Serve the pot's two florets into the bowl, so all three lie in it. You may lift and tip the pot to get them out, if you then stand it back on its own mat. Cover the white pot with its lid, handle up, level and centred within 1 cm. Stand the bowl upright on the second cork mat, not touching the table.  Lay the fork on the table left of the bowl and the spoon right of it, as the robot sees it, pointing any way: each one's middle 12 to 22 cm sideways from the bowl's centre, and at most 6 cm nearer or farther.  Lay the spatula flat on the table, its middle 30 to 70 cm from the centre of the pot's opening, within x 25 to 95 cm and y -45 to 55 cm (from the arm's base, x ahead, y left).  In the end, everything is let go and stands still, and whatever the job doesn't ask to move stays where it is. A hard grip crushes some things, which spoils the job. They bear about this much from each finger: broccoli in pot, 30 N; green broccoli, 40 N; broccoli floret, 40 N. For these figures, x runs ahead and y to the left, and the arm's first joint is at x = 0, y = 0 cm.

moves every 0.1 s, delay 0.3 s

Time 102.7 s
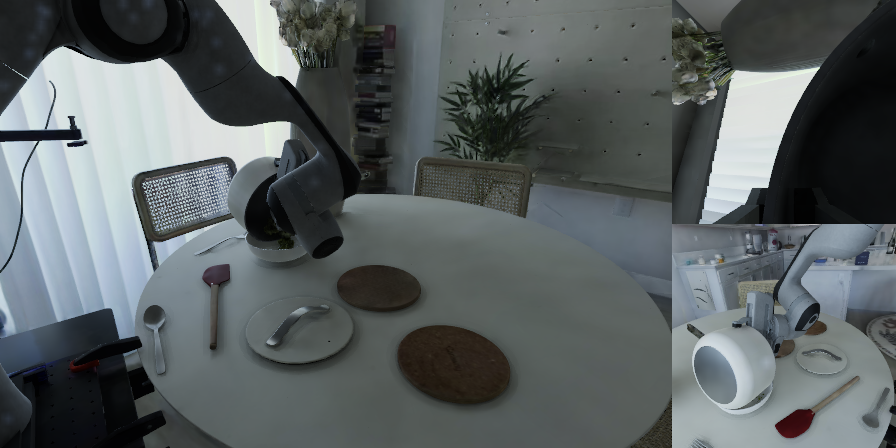C523 R464557488458460581470591529008e432487391

R508480491521502510492
R507479493520502510492
R506478493520502510492
R506479493519502509492
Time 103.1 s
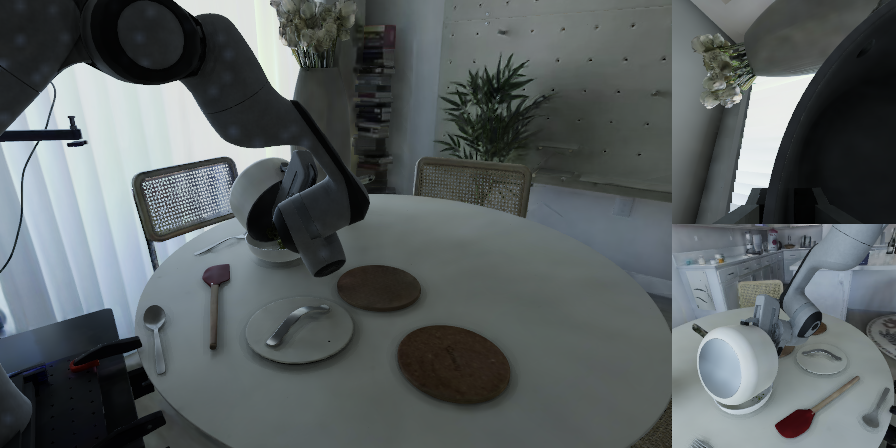C523 R468558483462449577463585538008e436492390

R506479492518501509492
R506479492518501509492
R507479491518501510492
R506478493517501509492
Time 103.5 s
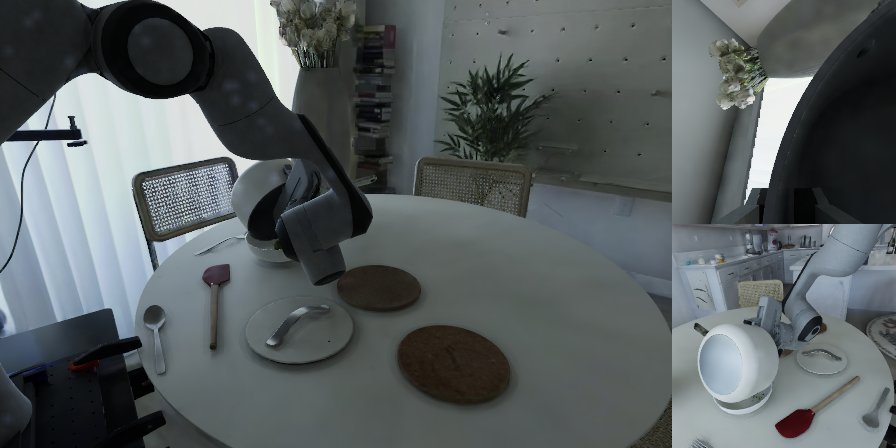C523 R470559481464443574460581544008e439496389

R504478495515501508492
R502477497514501507492
R501476498513501507492
R500476498513501507492
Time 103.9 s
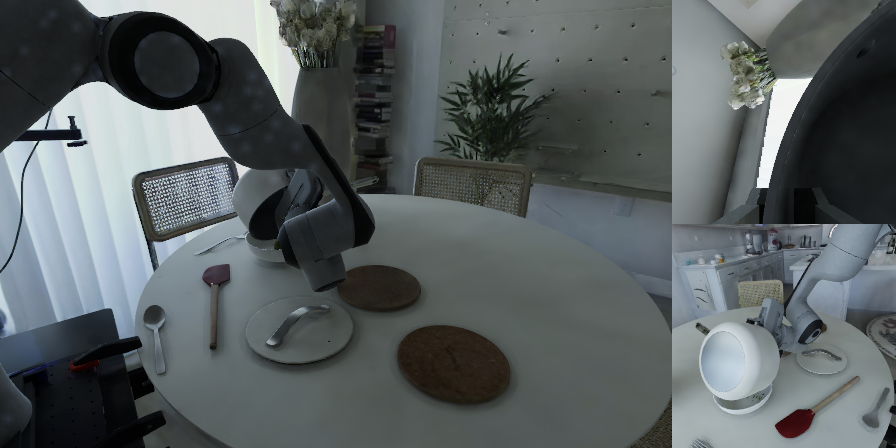C523 R471559479466438571458578547008e440498389

R500476498513501507492
R500479498512501506492
R499485497509500504492
R499492497505500502492
